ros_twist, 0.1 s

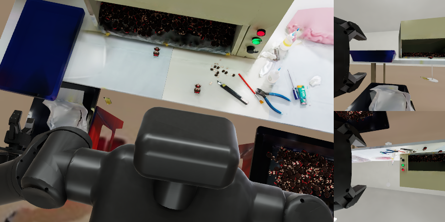R 81 -328 163, 99 -14 0, 0 0 100, 107. L 182 573 24, 100 4 0, 0 0 -100, 96. Camera -11 9 1100, 27 5 -96, 19 -98 0

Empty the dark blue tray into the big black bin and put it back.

finished: true
